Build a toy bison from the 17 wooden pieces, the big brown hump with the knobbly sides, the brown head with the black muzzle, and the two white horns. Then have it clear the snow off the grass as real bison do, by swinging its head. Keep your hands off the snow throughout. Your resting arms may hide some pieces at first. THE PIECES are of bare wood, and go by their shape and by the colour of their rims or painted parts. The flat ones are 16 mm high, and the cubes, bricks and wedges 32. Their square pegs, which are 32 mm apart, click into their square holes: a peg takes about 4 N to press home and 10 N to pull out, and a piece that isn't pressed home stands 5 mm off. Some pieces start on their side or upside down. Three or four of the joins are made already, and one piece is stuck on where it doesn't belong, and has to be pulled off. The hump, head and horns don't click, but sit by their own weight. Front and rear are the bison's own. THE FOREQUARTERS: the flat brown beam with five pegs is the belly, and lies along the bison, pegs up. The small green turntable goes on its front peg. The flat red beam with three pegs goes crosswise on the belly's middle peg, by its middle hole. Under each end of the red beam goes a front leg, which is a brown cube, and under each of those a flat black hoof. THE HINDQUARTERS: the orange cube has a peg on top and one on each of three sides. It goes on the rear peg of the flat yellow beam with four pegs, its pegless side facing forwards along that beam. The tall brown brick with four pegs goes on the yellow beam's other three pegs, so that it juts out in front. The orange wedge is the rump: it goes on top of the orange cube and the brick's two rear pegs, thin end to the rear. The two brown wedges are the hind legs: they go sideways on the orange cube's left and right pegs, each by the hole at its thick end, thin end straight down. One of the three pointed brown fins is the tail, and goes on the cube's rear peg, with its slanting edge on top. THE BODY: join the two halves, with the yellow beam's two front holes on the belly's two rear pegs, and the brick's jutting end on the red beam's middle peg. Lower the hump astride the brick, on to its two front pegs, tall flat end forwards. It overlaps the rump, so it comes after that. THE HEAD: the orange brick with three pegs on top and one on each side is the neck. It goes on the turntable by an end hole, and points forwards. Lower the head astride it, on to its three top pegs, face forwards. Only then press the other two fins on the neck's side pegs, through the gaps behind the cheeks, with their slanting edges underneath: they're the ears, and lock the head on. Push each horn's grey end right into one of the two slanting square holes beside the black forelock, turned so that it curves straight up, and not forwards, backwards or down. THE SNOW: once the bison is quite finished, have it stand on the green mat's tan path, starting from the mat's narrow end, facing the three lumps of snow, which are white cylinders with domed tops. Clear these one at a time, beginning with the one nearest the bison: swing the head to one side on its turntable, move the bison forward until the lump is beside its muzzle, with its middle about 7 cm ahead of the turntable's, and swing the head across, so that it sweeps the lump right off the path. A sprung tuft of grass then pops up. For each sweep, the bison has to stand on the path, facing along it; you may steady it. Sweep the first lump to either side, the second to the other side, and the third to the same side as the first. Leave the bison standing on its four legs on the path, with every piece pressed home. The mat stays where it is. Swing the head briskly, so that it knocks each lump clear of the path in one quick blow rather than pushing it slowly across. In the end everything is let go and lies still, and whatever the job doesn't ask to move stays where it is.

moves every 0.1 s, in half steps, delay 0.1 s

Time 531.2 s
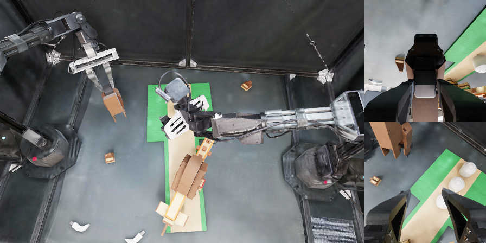C564 R495665340445566551572506569050 L438677363526582449410501457027

R503514495 L422424440
R503514495 L422426440495498504490
R501512494 L434452447493498503490
R501510494 L450478459493498503490
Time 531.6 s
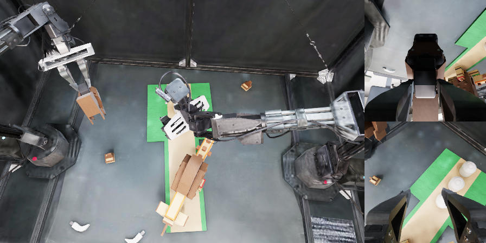C564 R495665340445566551572506570050 L425662354526582449410501456027

R499508494 L462494469493500503490
R500508496 L477502481
R501508498 L486514492
R501508498 L493526496
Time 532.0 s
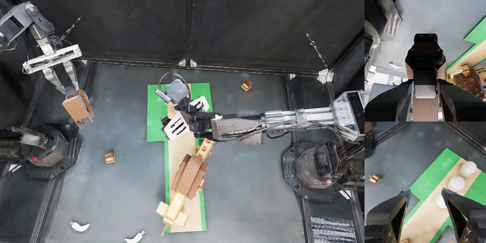C564 R495665339445566551571506570050 L420659349526582449411500455027

R499506497 L497530498
R499506497 L497528498
R499506497 L497526498
R499506497 L496526500
